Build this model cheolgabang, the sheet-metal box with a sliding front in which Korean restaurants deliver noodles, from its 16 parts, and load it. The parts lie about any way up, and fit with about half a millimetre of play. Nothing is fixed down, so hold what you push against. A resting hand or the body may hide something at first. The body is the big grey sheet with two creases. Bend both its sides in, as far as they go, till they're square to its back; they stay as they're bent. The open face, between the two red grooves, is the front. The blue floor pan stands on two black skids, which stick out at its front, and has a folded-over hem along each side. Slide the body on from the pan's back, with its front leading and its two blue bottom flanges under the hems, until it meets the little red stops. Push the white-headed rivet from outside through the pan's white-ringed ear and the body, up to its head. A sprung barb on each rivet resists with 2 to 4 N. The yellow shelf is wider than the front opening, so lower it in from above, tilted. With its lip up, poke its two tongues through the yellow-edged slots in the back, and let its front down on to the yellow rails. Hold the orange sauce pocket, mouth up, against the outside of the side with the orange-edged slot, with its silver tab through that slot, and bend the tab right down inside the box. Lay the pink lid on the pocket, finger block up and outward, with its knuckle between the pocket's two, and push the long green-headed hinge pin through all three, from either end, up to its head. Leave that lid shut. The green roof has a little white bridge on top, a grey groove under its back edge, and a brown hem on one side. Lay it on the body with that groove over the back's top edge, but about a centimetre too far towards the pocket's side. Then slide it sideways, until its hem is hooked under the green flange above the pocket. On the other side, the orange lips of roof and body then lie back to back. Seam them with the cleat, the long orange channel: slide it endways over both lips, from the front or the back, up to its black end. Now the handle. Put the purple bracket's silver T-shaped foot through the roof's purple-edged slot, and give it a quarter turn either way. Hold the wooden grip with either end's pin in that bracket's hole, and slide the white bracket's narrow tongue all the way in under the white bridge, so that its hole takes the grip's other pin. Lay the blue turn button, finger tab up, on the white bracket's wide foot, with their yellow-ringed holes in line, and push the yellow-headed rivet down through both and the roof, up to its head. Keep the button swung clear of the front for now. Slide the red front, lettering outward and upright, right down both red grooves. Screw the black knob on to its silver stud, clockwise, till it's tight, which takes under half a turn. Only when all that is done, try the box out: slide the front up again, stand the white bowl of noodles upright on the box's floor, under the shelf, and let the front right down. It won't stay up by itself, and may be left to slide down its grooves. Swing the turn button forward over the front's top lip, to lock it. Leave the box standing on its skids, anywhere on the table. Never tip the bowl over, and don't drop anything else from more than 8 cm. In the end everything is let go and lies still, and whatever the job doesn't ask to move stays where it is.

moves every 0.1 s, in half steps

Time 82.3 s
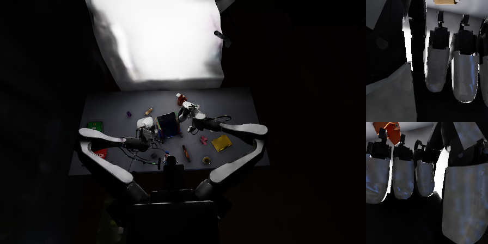C562 R493767402412547501485475404000 L457791392567571524467499595015

R532560473487502483500 L514498499
R532560473487502483500 L522498499
R533560475487502483500 L527498499
R533560475487502483500 L532498499
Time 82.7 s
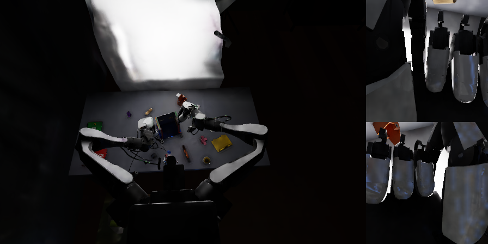C562 R493767402412547501485475404000 L458791393565572525466499594015

R532560473487502483500 L536498501
R532560473487502483500 L522498499
R532560473487502483500 L527498499
R532560473487502483500 L533498497
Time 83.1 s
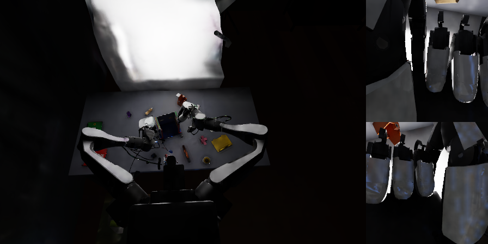C562 R493767402412547501485475404000 L459791393564573525465498594015

R532560473487502483500 L534498499499504496490
R533560475487502483500 L535498496498506494490
R533560475487502483500 L535498496500506493490
R532560473487502483500 L535498496501508492490
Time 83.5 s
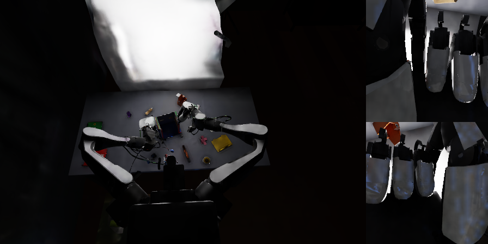C562 R493767402412547501485475404000 L459791393562574526463498593015

R532560473487502483500 L533498497501508492490
R532558473487502483500 L533498497500508493490
R532560473487502483500 L533496497500508493490
R532560473487502483500 L533496497498508491490
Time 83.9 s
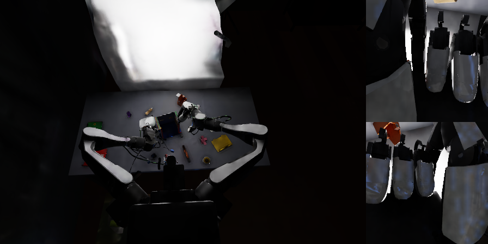C562 R493767402412547501485475404000 L459791393562574526463498593015

R533560475487502483500 L532498499500508490490
R533560475487502483500 L532498499501508492490
R531560474487502483500 L530498497501508492490
R531560474486502485500 L530496497500508493490
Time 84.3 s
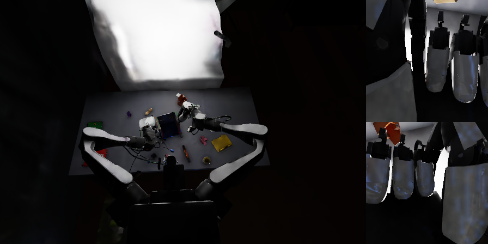C562 R493767402412547501485475404000 L459791393562574526463498593015

R532560473486502485500 L530496497500506493490
R531560471487502483500 L532496499501506492490
R529560473487502483500 L532498499501508492490
R532560473487502483500 L530498497501508492490
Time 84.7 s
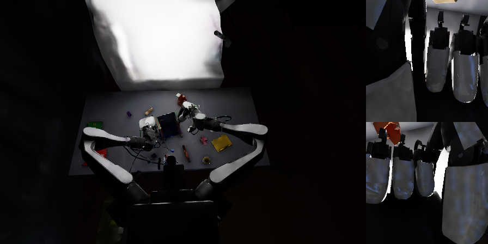C562 R493767402412547501485475404000 L459791393562574526463498593015

R532560473487502483500 L530496497500508493490
R531560474487502483500 L530496497500508493490
R531560474487502483500 L530498497500506493490
R532560473487502483500 L530498497500506490490
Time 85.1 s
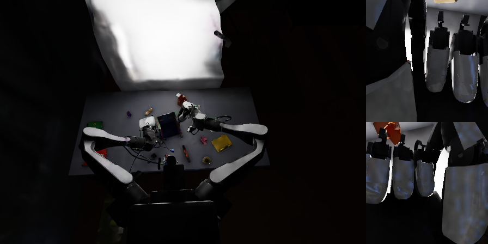C562 R493767402412547501485475404000 L459791393562574526463498593015

R531560471485502484500 L530496497500508490490
R531560474485502484500 L530496497501508492490
R531560474487502483500 L530498497500508493490
R529560473488502484500 L530496497500508493490
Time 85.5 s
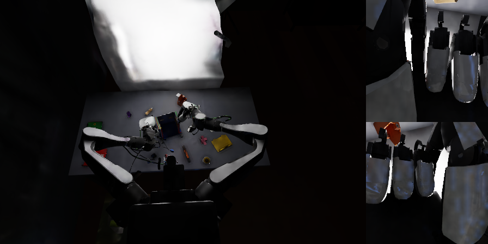C562 R493767402412547501485475404000 L459791393562574526463498593015

R531560471488502484500 L530496497500506493490
R532560473487502483500 L530498497501506492490
R531560474487500483500 L530496497501508492490
R531560474487502483500 L530496497500508493490
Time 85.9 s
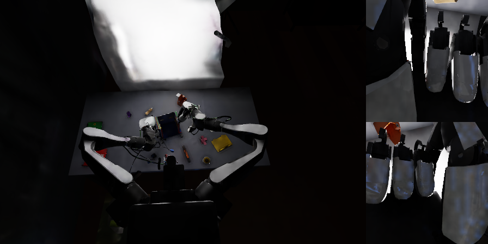C562 R493767402412547502485475404000 L459791393562574526463498593015

R529560473485502484500 L530496497500508493490
R529558473485500484500 L530496497500508493490
R529560473485500484500 L530498497501506492490
R529560473488502484500 L530496497501506492490
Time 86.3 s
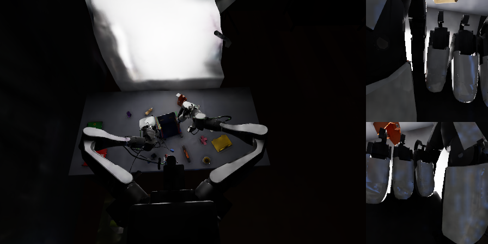C562 R493767402412547501485475404000 L459791393562574526463498593015

R529560473488502484500 L530496497500508493490
R532560473488502484500 L530496497500508493490
R532560473487502483500 L530498497501508492490
R531560474487502483500 L530498497501508492490
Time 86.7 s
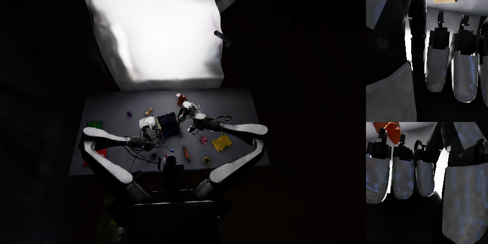C562 R493767402412547501485475404000 L459791393562574526463498593015

R531560474485502484500 L530496497500508493490
R529560473485502484500 L530496497500506493490
R529560473488502484500 L532498496500506493490
R529560473488502484500 L532498496501508492490
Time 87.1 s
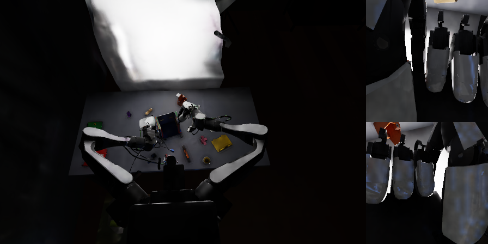C562 R493767402412547502485475404000 L459791393562574526463498593015

R532560473487502483500 L530496497500508490490
R532560473485500484500 L530496497498508491490
R529560473485500484500 L530496497500506493490
R529560473485502484500 L530496497501506492490
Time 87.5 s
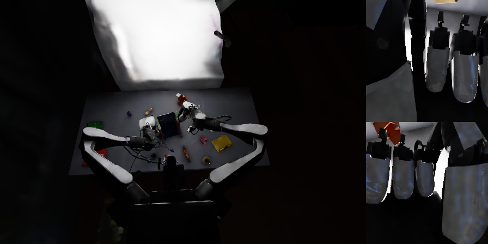C562 R493767402412547501485475404000 L459791393562574526463498593015

R529560473488502484500 L532498496501508492490
R529560473488502484500 L530496497501508492490
R531560471487502483500 L530496497500508493490
R532560473487502483500 L530496497500508493490
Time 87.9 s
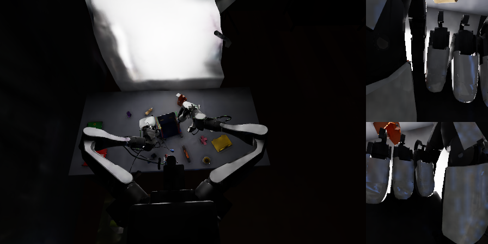C562 R493767402412547501485475404000 L459791393562574526463498593015

R531560474487502483500 L530496497500508493490
R531560474487502483500 L530496497501506492490
R531560474487502483500 L530496497501506492490
R529558473485502484500 L513498497500502497490
R529560473485502484500 L493498500500498503490
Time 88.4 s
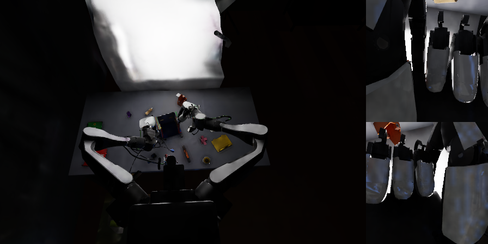C562 R493767402412547501485475404000 L459791393562574526463498593015

R529560473486502485500 L497498500498500501523
R529560473488502484500 L500498500500500500523
R529560473488502484500 L500498500500500500519
R529560473487500483500 L496500498498500501511
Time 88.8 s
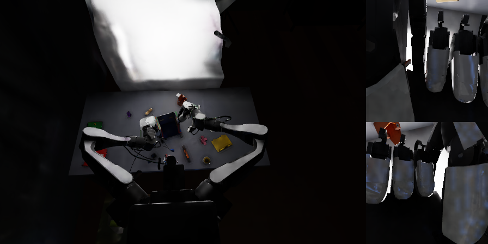C562 R493767402412547502485475404000 L460790394562574526464498593026

R531560474487500483500 L496502498498498501507
R529560473485500484500 L494502499500498500506
R529560473486502485500 L494502499500500500505
R529560473486502485500
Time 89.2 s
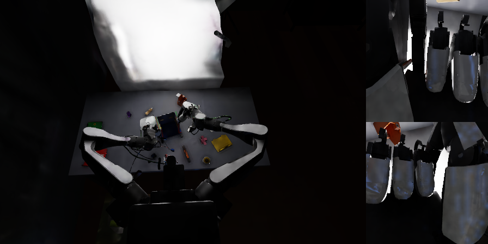C562 R493767402412547501485475404000 L460790394563574526464498593028

R529560473488502484500 L498498497
R529560473487502483500 L499496496
R529560473487502483500 L490472493
R529558473487502483500 L477450490
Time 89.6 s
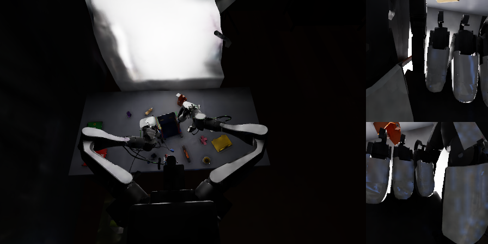C562 R493767402412547502485475404000 L460788391563574524465499594029

R524536479490500487500 L453430475
R519512488494500492500 L437424460
R537498486498496484500 L439440453509508506500
R556486485501492479500 L449456456517518509500
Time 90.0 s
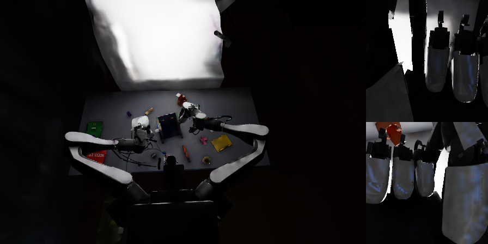C562 R496767399416554497488475404000 L451776384563574525468494595029

R570498479505490476514 L469476469521524511500
R574508481510490477506 L487488483521526511500
R559514485510490480505 L496496491517520509500
R560518480509488478506 L501502494516520508500
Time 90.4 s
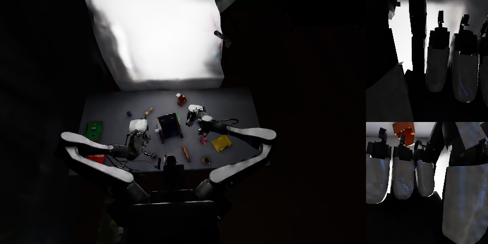C562 R507769395424564494490480402002 L449774381562574525482483597029

R565520476512484476506 L507504492517524509500
R557516479510488480505 L506504495514520509500
R560518480509488478506 L506504495516520508496
R563520477510484477506 L508504494519524508500
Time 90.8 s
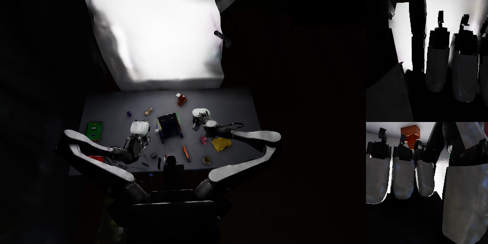C562 R518773390436576491499488401002 L451774379562575524499470595029

R555516480510486480506 L505506494516520508500
R560516480509486478508 L506504495516520508500
R565520476511484474507 L508504494517524509500
R557518479509486478506 L506504495515520506500
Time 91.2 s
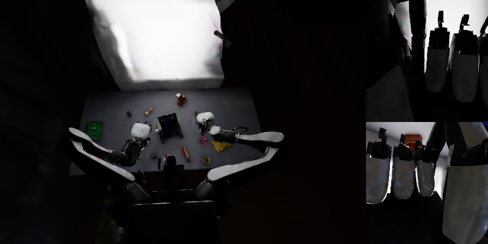C562 R528777385447584490508492401005 L452775378561576523515460591029

R560518480510486477508 L508506494515520506500
R566518477512484473508 L508506494519524508500
R560516480509486476507 L508506494516520508500
R561516481510486477509 L507506492516520508494
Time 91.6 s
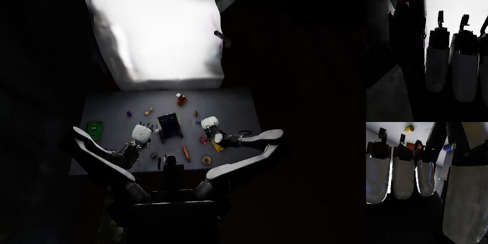C562 R537780380459591489515495401008 L453776377561576523527453584029

R567518479513482475508 L507504492517522509494
R561516481511484474507 L505504494513520507500
R560516480509484476508 L506504495515520506500
R561516478512484476507 L506506495519524508500
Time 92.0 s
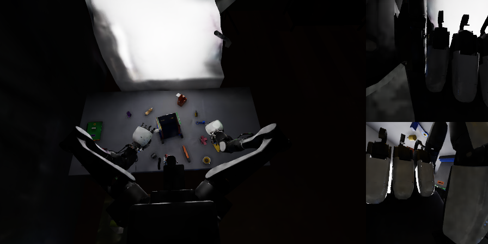C562 R549784376475596493526500403013 L454776376560577524542445572024

R557516482510486477506 L507506492515520506500
R555518480509484478509 L507506492515520506494
R558520481512482476508 L507504492519524508494
R554520482509484478507 L507506492516520508495
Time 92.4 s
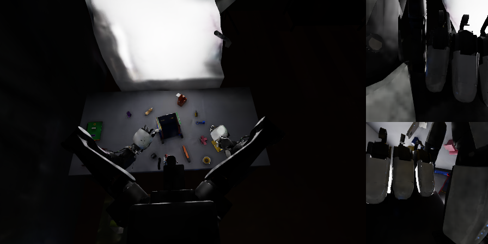C562 R560787371490599497535500406017 L455777375559577524554440559020

R554522479509486478509 L507506492516520508495
R559522478512482476508 L508506491516524508500
R550520480508484481507 L505506494513520507500
R524514489503492490506 L505506494516522508500
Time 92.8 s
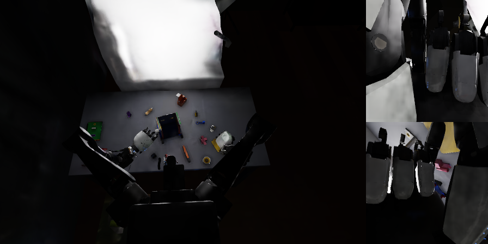C562 R570791366504600501544499410020 L456778373559577524565438544016

R506504501503496498505 L508506491522526509500
R499498506503498500505 L511506492526530511494
R501498504 L511506492524532512494
R501500504 L511506492524532512495
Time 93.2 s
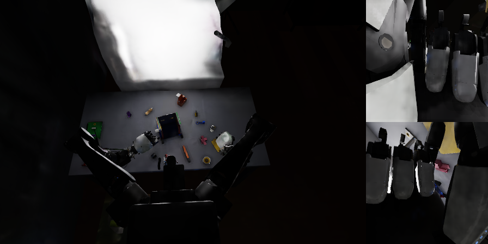C562 R570791366504600502544500410021 L458779372558578524574437523011

R501500504 L508508491524532512500
R501500504 L510508490524532512500
L510506490524530512500
L510506490524530512500
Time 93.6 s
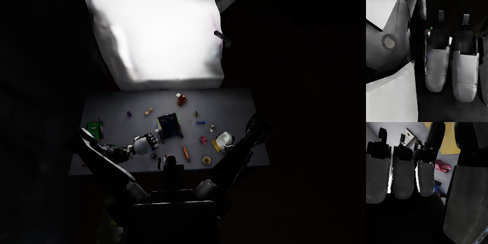C562 R570791367504600503545501411021 L460780370557578525581442493009

L508508491525532513500
L510510493525532513493
L511510494524532512493
L516516498524530512500
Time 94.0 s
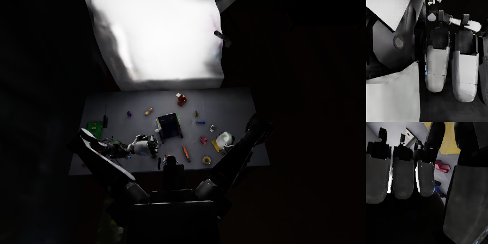C562 R570791367504600503545501411021 L462781369557578527581452467000

L520522503524530512500
L532534519517522509500
L541544534509514506500
L546548538505508504500
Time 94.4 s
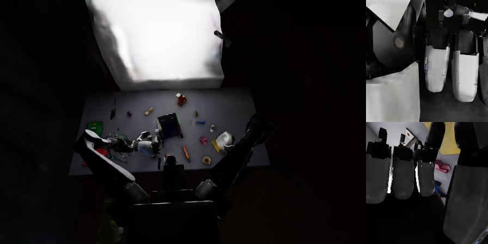C562 R570791367504600503545501411021 L467786374556578528578461452000

L530530520503506500500
L518534507
L510540503
L505542504
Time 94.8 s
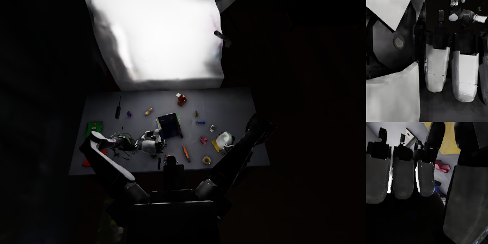C562 R570791367504600503545501411021 L471793377556578528578462450000

L506534498
L504528495
L498524494
L498524494
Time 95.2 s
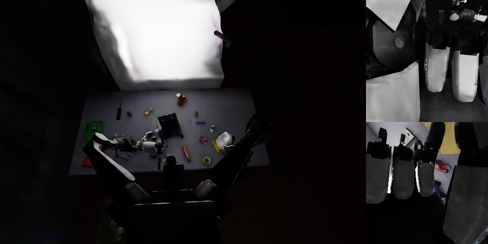C562 R570791367504600503545501411021 L471795376559576528576460449000

L497528492
L496534491498498507500
L494538489496498508500
L492544489494500509500
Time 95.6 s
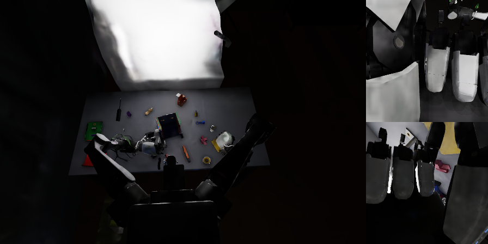C562 R570791367504600503545501411021 L471795376562573529575458449000

L494544489496500511500
L494544489495500514500
L493544490494498515500
L494544489494500515500
L494544489495500516500
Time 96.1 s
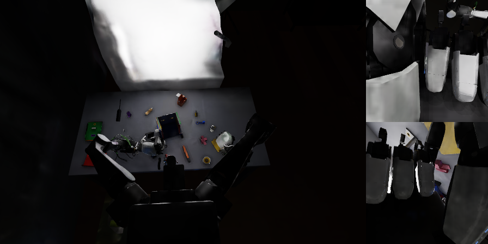C562 R570791367504600503545501411021 L471795376563572530574456449000

L494544489495500516500
L494544489495500516500
L494544489495500516500
L494544489495500516500
R492510503497498502500 L494544489495500516500
R486518505494498505500 L494544489495500516500
R482522506495498506500 L494544489495500516500
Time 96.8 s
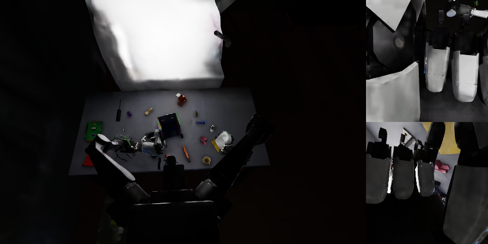C562 R569793367502600501545500411021 L471795376563572530574456449000

R485520504496498505500 L494544489495500516500
R490514503 L494544489495500516500
R496512501 L493544490495500516500
R498512501 L494544489495500516500
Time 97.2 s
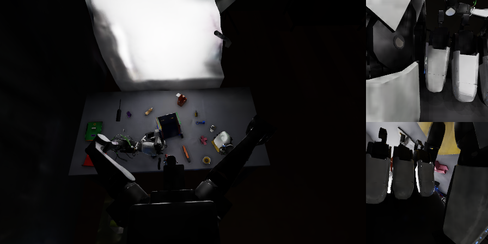C562 R567796368500600500546500411021 L471795376563572530574456449000

R500516500 L494542489495500516500
R501516502 L494544489495500516500
R500514500 L493544490495500516500
R500508500 L494544489495500516500
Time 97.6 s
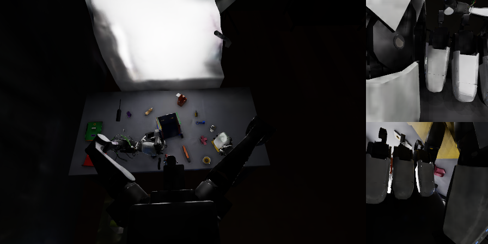C562 R567798368500600500546499411021 L471795376563572530574457449000

L494544489495500516500
L494544489495500516500
L494542489494500515500
L493542490495500516500
L493544490495500516500
L494544489495500516500
L494542489495500516500
R500504500 L494542489495500516500
R500508500 L493544490494500515500
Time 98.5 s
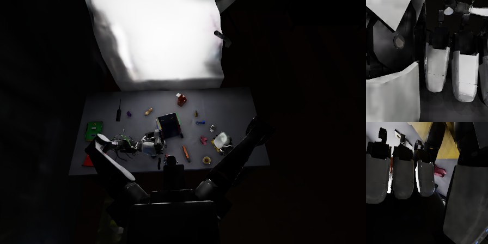C562 R567798369500600501547500412021 L471795376563572530574457449000

R500510500 L493544490495500514500
R500514497 L494542489497500515500
R500516493 L494542489495498516500
R500500500500500500500 L494544489495498516500
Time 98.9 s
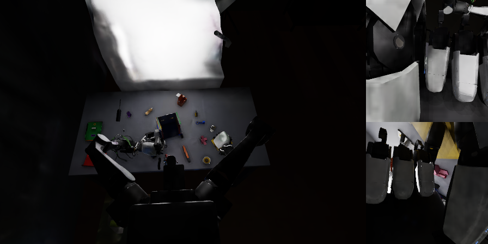C562 R567798370500600503547503412021 L471795376563572530574457449000

R500500500 L494544489494500515500
L494542489494500515500
L494544489495500516500
L494544489495500516500
R500502497 L494544489495500516500
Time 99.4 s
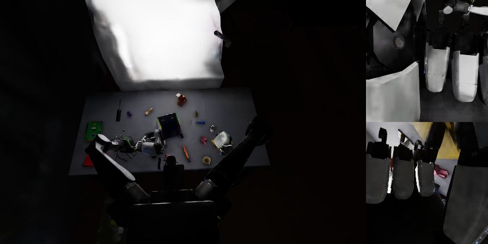C562 R567798370500600503547503412021 L471795376563572530574457449000

R501500492 L494544489495500516500
R499498486495498496500 L493542490495500516500
R496498485493498498500 L494542489495500516500
R497502490496498498492 L494544489495500516500
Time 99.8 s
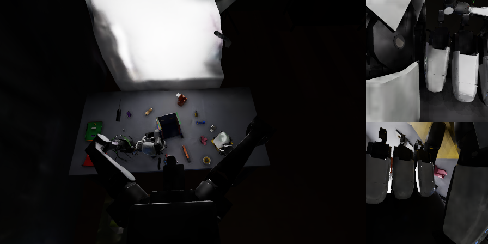C562 R567798369502600501548500412021 L471795376563572530574457449000

R499504496498500501492 L494544489494500515500
R499508498500500500480 L494542489494500515500
R499510496500500500482 L494542489495500516500
R498508494498500501492 L494544489495500516500
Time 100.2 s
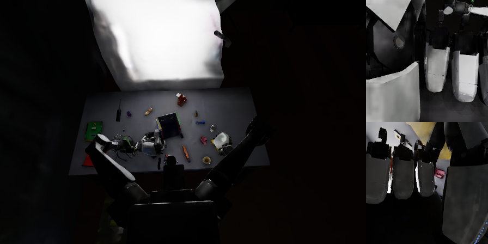C562 R567799369502600501548500412005 L471795376563572530574457449000

R499506496 L494544489495500516500
R499506496 L494542489494500515500
R499506496 L494542489494500515500
R499504496 L494544489495500516500
R499506496 L494544489495500516500
R499506496 L494542489494500515500
R499504496 L494542489494500515500
R499504496 L494544489495500516500
R499506496 L494544489495500516500
R498478494 L494542489494500515500
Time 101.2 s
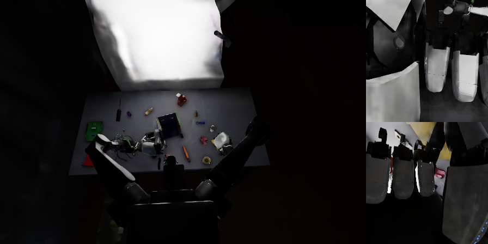C562 R567799369501600500548500412004 L471795376563572530574457449000

R498452491 L494542489494500515500
R476424501494502499499 L494542489495500516500
R459404522498502497499 L493544490495500516500
R427402533496504498499 L494544489494500515500
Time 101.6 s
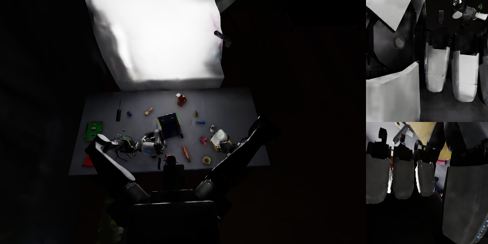C562 R562788368504600493547492412004 L471795376563572530574457449000

R413414534489506498499 L494542489494500515500
R410434524485508504499 L494542489495500516500
R412446517486508508499 L494542489495500516500
R414452513487508510499 L494544489495500516500
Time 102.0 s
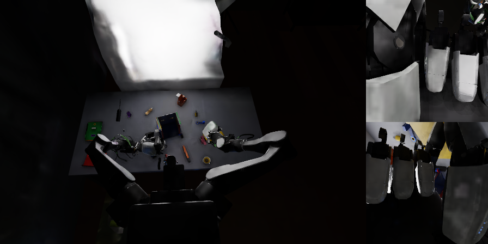C562 R550777373509599486544484412004 L471795376563572530574457449000

R429464509490508510499 L494544489494500515500
R414452515486508508499 L494542489494500515500
R401440522481512505499 L494542489495500516500
R389430526477514500499 L494542489495500516500
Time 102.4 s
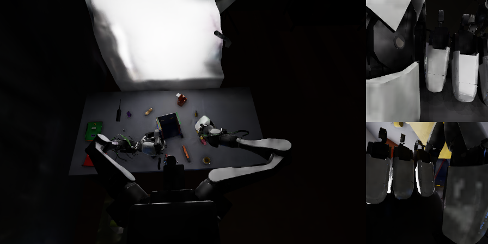C562 R537769377507598479540478411004 L471795376563572530574457449000

R380424524473512498499 L494542489494500515500
R377424521474508499499 L494544489494500515500
R387430521478506497499 L494542489494500515500
R403434524480506493499 L494542489495500516500
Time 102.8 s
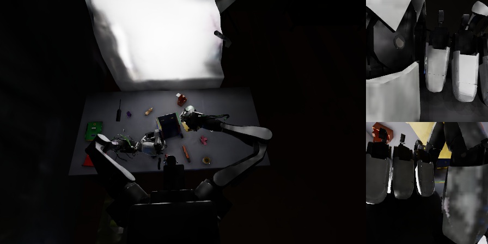C562 R515755381505593463535464414004 L471795376563572530574457449000

R404434526480506490499 L494542489495500516500
R404434526480506490499 L493542490495500516500
R403432524481506492499 L494544489494500515500
R403432524481506492499 L494542489494500515500
